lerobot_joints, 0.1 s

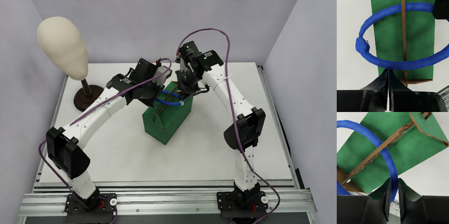R joints 27 121 131 -78 -8 18, 381 -66 216, 27 29 -92, 24 -94 -23, 12. L joints -36 100 100 -53 1 3, 351 51 225, 49 -36 -79, -63 -78 -3, 0. Camera -154 3 952, 53 -1 -85, -1 -100 1
{"right_j1.pos": 27.3, "right_j2.pos": 120.8, "right_j3.pos": 130.9, "right_j4.pos": -78.4, "right_j5.pos": -7.6, "right_j6.pos": 17.5, "right_grip.pos": 12, "left_j1.pos": -36.3, "left_j2.pos": 99.9, "left_j3.pos": 100.3, "left_j4.pos": -52.6, "left_j5.pos": 0.9, "left_j6.pos": 3.0, "left_grip.pos": 0}

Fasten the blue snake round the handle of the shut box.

{"right_j1.pos": 28.3, "right_j2.pos": 120.7, "right_j3.pos": 130.8, "right_j4.pos": -78.7, "right_j5.pos": -11.6, "right_j6.pos": 17.0, "right_grip.pos": 0, "left_j1.pos": -36.7, "left_j2.pos": 100.2, "left_j3.pos": 100.9, "left_j4.pos": -46.9, "left_j5.pos": 4.1, "left_j6.pos": 2.9, "left_grip.pos": 0}
